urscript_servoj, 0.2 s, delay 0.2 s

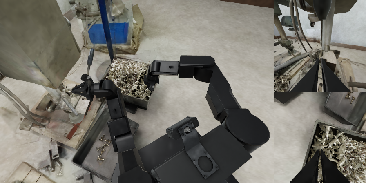R joints -80 28 96 -73 39 67 -42, 509 -163 331, -8 19 -98, 52 85 12, 6. L joints 42 8 -10 78 -67 56 -74, 537 278 568, 41 91 -6, 91 -41 -2, 8. Camera 40 187 1146, 49 -27 -83, -48 -88 0
servoj([-1.3916, 0.4879, 1.6682, -1.2663, 0.6752, 1.1707, -0.7354]) # right
rq_move(240) # right
servoj([0.7293, 0.1400, -0.1665, 1.3668, -1.1629, 0.9766, -1.2869]) # left
rq_move(236) # left

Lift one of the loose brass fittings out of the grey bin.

servoj([-1.4144, 0.4607, 1.5449, -1.2486, 0.5529, 1.3245, -0.6664]) # right
rq_move(255) # right
servoj([0.7427, 0.1428, -0.1538, 1.4370, -1.1980, 0.9159, -1.3228]) # left
rq_move(255) # left
